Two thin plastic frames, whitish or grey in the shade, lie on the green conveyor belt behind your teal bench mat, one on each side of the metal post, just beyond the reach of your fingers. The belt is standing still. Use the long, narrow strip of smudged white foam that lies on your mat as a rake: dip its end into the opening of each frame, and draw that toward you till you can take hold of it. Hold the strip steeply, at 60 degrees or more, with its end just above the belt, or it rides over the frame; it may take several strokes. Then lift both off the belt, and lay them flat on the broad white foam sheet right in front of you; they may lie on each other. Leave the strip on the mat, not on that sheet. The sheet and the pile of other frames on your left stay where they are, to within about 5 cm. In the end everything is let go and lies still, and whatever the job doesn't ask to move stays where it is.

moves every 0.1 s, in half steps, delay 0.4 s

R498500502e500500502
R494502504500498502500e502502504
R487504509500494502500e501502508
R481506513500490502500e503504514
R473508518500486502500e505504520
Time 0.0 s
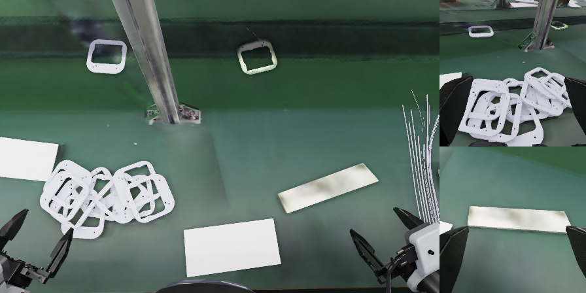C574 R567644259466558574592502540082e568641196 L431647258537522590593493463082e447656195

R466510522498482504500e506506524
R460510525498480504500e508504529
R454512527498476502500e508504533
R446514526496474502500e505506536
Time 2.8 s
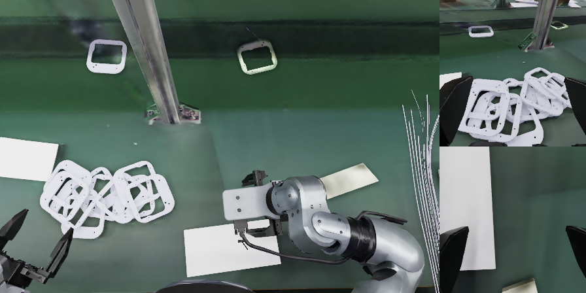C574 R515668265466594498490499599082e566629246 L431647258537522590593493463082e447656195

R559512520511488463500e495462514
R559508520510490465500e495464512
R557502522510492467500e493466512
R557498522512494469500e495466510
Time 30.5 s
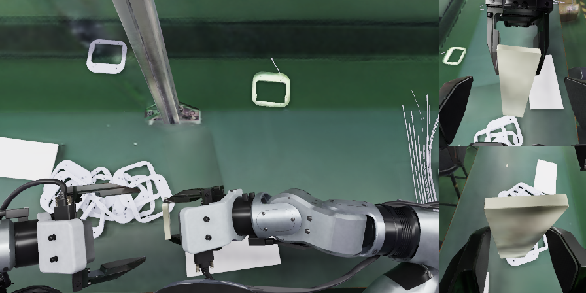C574 R482625258414550499489482598044e566603250 L476615255586548516509515402082e419622226

hold
hold
hold
L504502502e500500502
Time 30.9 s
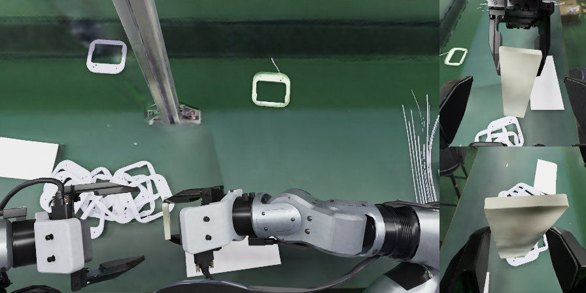C574 R482625258414550499489482598044e566603250 L475614255587547516510516402082e419622227

L516508505e502502506
L530516508e503504510
L540524505e505506514
L542528503498504500500e505508516
L540526501e505508514
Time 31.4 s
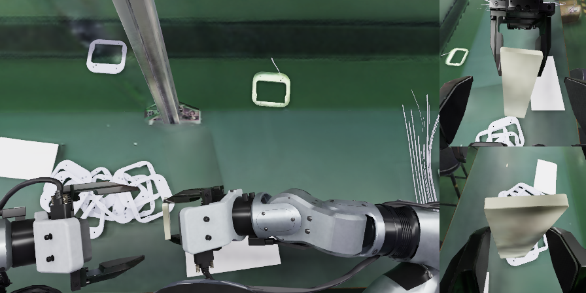C574 R482625258414550499489482598044e566603250 L476614256587547517511516402082e419622227

L530520498e503506508
L516512495e502504504
L506506496
L504502498
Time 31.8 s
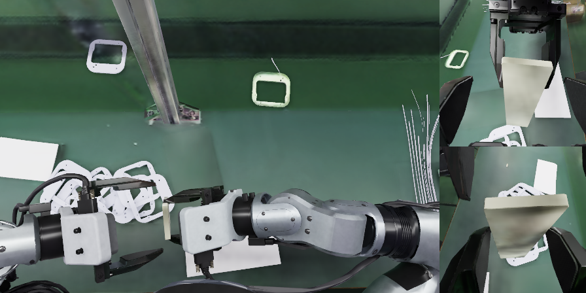C574 R482625258414550499489482598044e566603250 L482617257586547518511517402082e420622229

hold
hold
hold
hold
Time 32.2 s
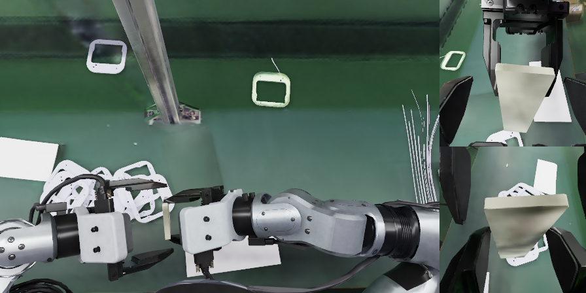C574 R482625258414550499489482598044e566603250 L484619257586547517510516402082e420622230

hold
L500500498500500498460
L500498498500500498460
L500498500502500500460
L498500500502500502460
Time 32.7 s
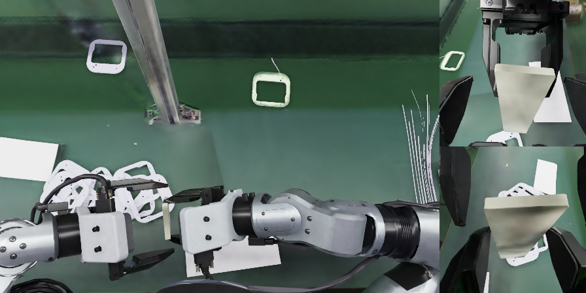C574 R482625258414550499489482598044e566603250 L484619257587547516510516402082e420623230

L498500502502498500460
L500500502500498500460
L500500502500500500460
hold
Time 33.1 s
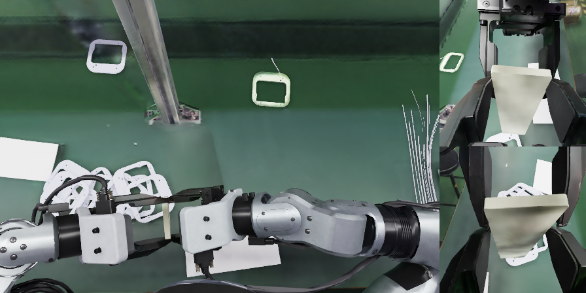C574 R482625258414550500489482598044e566603250 L485619257587546516509516402045e420623230

hold
hold
hold
R502498500500500500529
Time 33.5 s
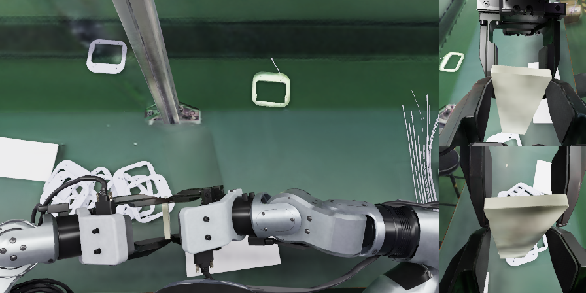C574 R481625258414550500489482598044e565603250 L485619257587547516509516402045e420623230

R502498500500500500529
R502498500500500500524
R502496502502500502506
R510494503
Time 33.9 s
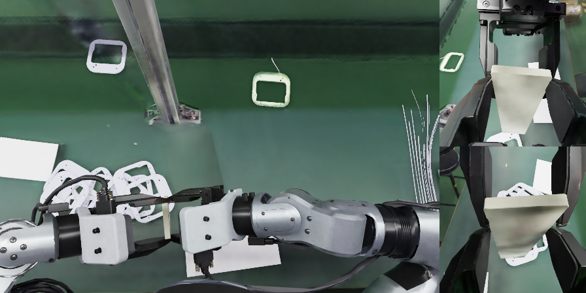C574 R482625258414550500489482598046e565603250 L485619257587547516509517402045e420623230

R518494503
R522494504
R522494502
R512496501
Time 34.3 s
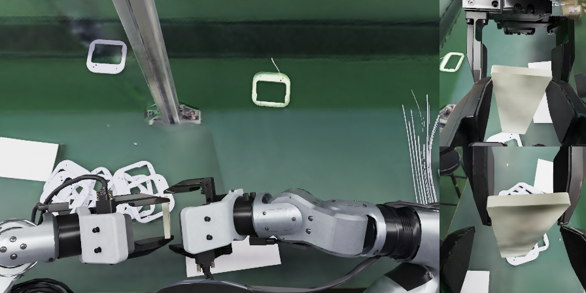C574 R482625258414550499489482598072e566603250 L485619257587547516509516402045e420623230

R524472502
R536446503
R528454504
R510478499
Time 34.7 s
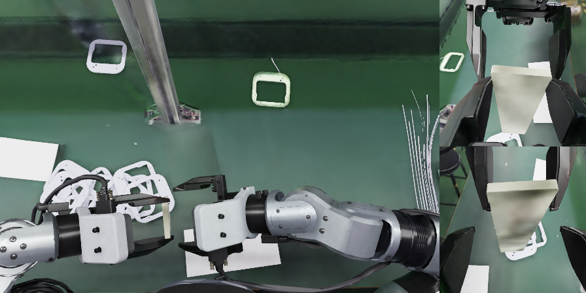C574 R486623259413550500490482598072e569602245 L485619257587547516509516402045e420623230

R502496498
hold
hold
hold
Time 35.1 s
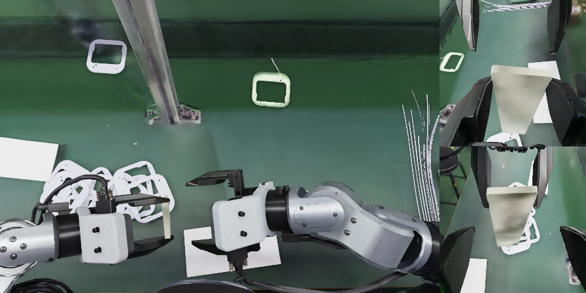C574 R490617259413550500489481598072e572599242 L485619257587547516509516402045e420623230

hold
hold
hold
hold
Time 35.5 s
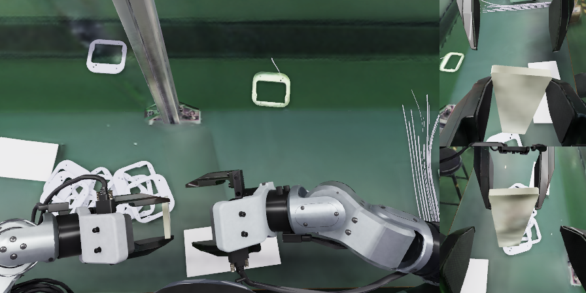C574 R490617259413550500489481598072e572599242 L485619257587547516509516402045e420623230

L493492518500490494490e500504500
L470474560501470482490e502514500
L432460616500442468490e506526502
L389462653495418458490e508536503
L359484659489408457490e510538501
L354508632482416465490e508532499
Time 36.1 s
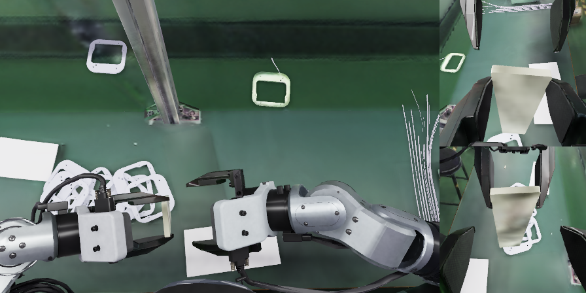C574 R491617259413550500489482598072e572599242 L483618260588543520515516402045e421625231

L388518586485440479490e506520498
L439512540493470491490e502508498
L477504510498488500490
L496498500
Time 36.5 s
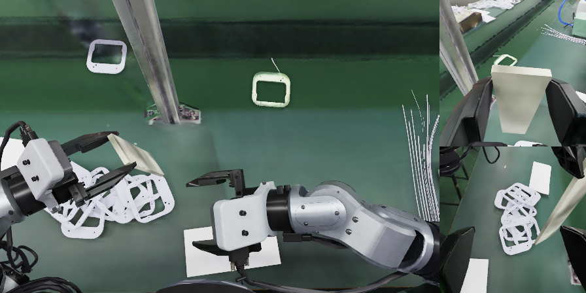C574 R491617259413550500489482598072e572599242 L466614283579525556557502418045e422630231

L500496498
L502494496
L502494496
L502496496
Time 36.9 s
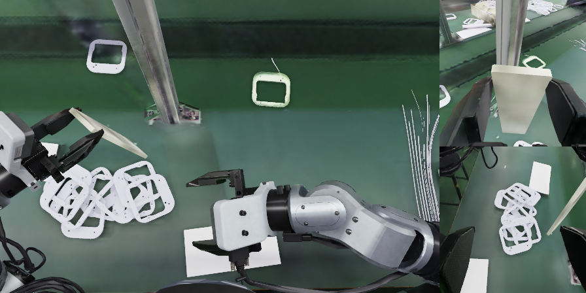C574 R491617259413550500489482598072e572599242 L455616292568524569572493431045e423632231

hold
hold
L496496506502498498490e502502502
L478488527507488490490e505508508
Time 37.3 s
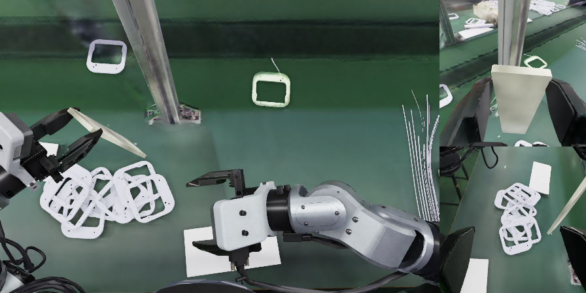C574 R491617259413550500489482598072e572599242 L455616292568524570573493432045e423632231

L450476557513474481490e511514517
L420472585518458473490e518518527
L399478603516448467490e526520536
L386496612512440465490e531520544
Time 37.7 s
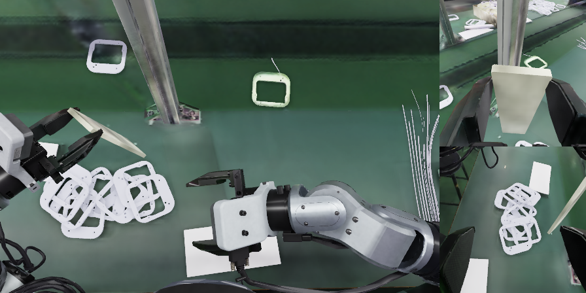C574 R491617259413550500489482598072e572599242 L455615292568522570573494432045e423632232

L382518616506436468490e537516549
L390544615498438472490e542512553
L410562610491442479490e546506555
L437576602485448487490e548500554
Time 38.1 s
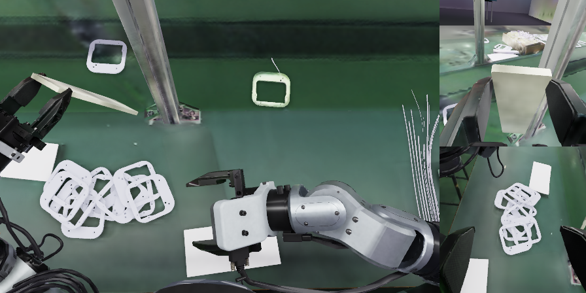C574 R491617259413550500489482598072e572599242 L442610306551504586586486450045e426635237

L464576590482456497490e549496550
L489568575482464503490e545490543
L506556561483474509490e540490535
L515538545487484511490e532490528
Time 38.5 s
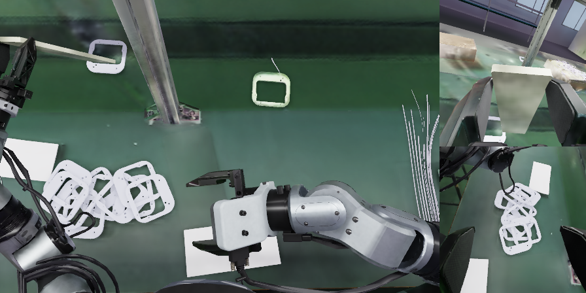C574 R491617259413550500489482598072e572599242 L424617326516498599593468484045e434637246

L516518529493490512490e521490519
L511502515497496510490e511494509
L511492509502500506490
L512488507
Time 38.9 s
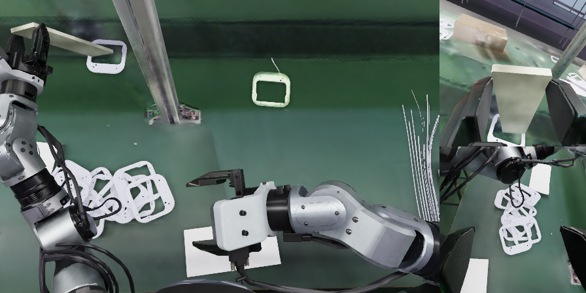C574 R491617259413550500489482598072e572599242 L421629338496509600594465507045e441636253

L514486507502504504490
L512484507504504506490
L512486505504502506490
L510490503
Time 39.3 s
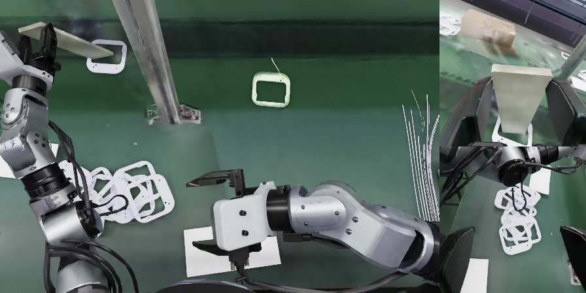C574 R491617259413550500489482598072e572599242 L421632340491512599594468512045e443636254

L506490502
L504496502
hold
hold
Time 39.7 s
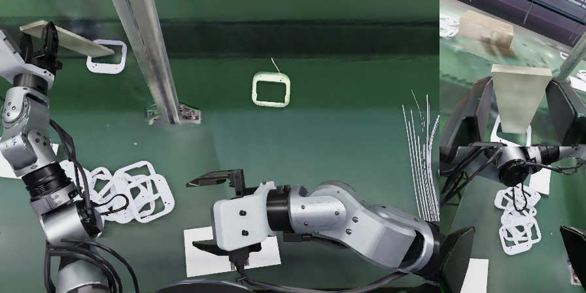C574 R491617259413550500489482598072e572599242 L422631341492511599594469511045e444635255

hold
hold
L500504502498504498490
L498508504498506498490
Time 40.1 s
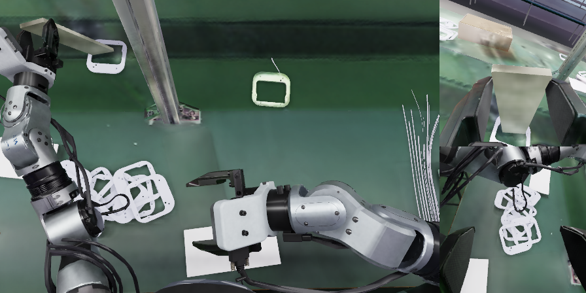C574 R491617259413550500489482598072e572599242 L423630341492510599595470511045e444635255

L498512504498508500490
L496510502500506500490
L498508502500506500490
L498508502
L496508502500506500490
L496508502
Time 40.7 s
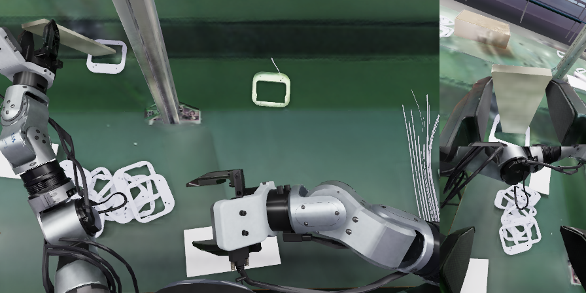C574 R491617259413550500489482598072e572599242 L423632342496511599595469507045e443634255

L496508502
L498510500
L498508500
L498506500500502500490
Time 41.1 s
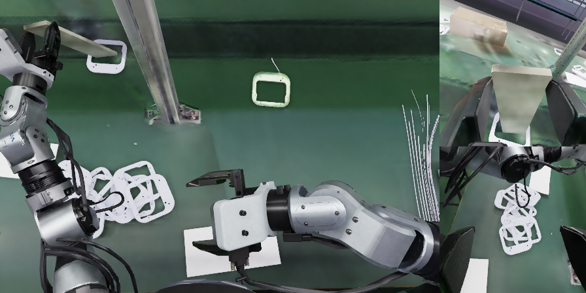C574 R491617259413550500489482598072e572599242 L423634342499511599595469505045e443633255

L500514500
L500514500
L498508500
L498512500
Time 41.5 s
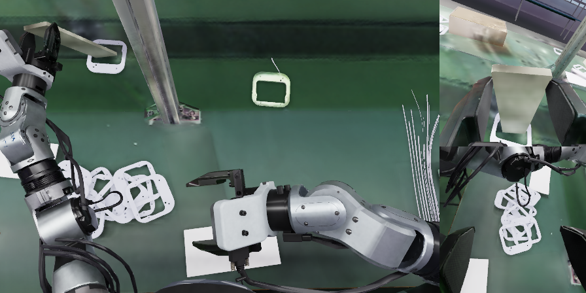C574 R491617259413550500489482598072e572599242 L422635342499511599595469504045e442633255

L500514498
L500516498
L500500500500500500490
hold
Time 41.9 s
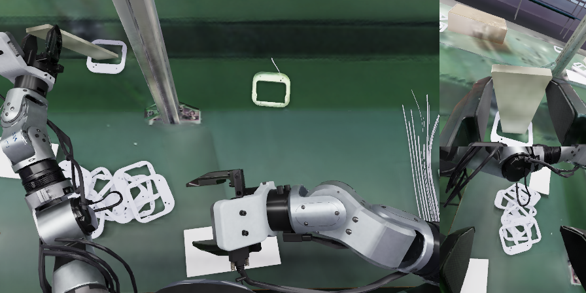C574 R491617259413550500489482598072e572599242 L422636343500511599595469503045e442633255

hold
hold
hold
L504504470500504500490
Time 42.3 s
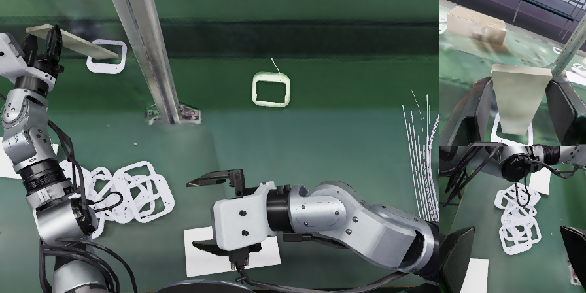C574 R491617259413550500489482598072e572599242 L422636343500510600595469503045e442634255

L508506440500508500490
L508502438500508498490
L510498437500508496490
L513496431502510496490
L510494439504510496490
L512492437504510496490
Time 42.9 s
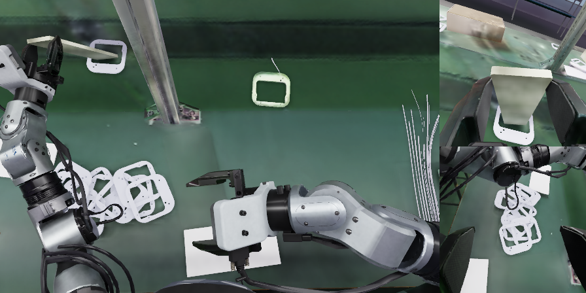C574 R491617259413550500489482598072e572599242 L423638335503511599596471500045e441640249

L511494429504510496490
L510494439502508498490
L510494437502506496490
L511498429502504496490
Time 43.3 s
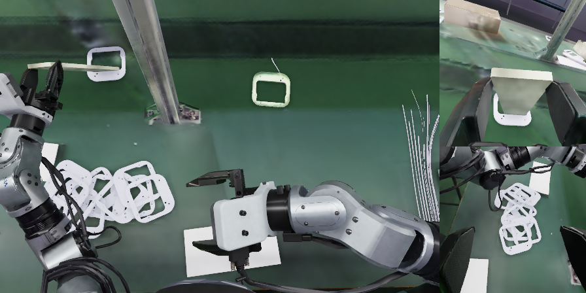C574 R491617259413550500489482598072e572599242 L424639325508512599595470496045e439647241

L509498432
L505480462
L499468488
L496438498
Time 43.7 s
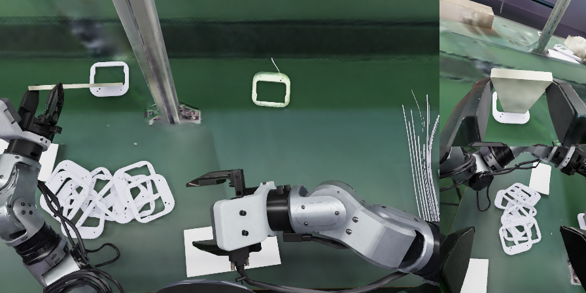C574 R491617259413550500489482598072e572599242 L426639313512511599595470492045e438651234

L496416496
L498442494
L499486492
L496508494
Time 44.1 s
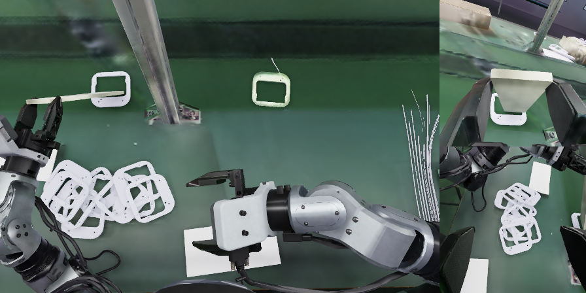C574 R491617259413550500489482598072e572599242 L427635309512510599595470491045e438652232

L496504496
L496502496
L496502496
hold
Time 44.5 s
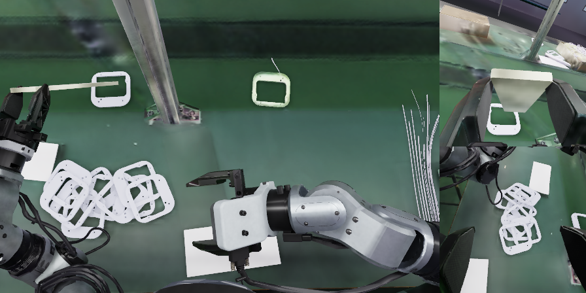C574 R491617259413550500489482598072e572599242 L427625309512510599595470491045e436647238

hold
hold
hold
R498498506498502500500e498500502
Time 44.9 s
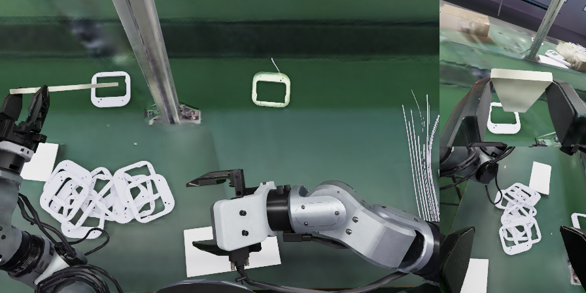C574 R491617259413550500489482598072e572599242 L427626309512510599595469491045e435647237

R494494522496508506500e495502508
R493488548493518512500e493508512
R491486574489528519500e491514517
R491486598484538523500e488518523
R499492622482548525500e484522525
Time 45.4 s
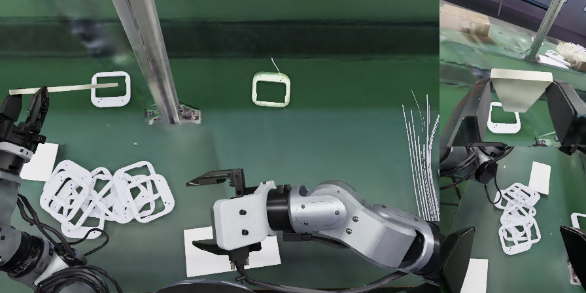C574 R490616260413550500490482598072e571600242 L427626308512510599595469491045e435647237

R510504643478558525500e482526527
R525524658476566522500e480530529
R543546665475572518500e478534529
R561568665475578512500e476536526
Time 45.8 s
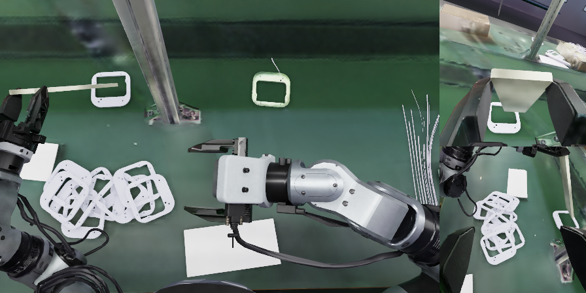C574 R489615274410540514510489599072e570602245 L427626308512510599595469491045e435647237

R579588656474580506500e474536524
R595606639474580500500e472538522
R608620620474580492500e473538520
R614626594477576486500e471538518
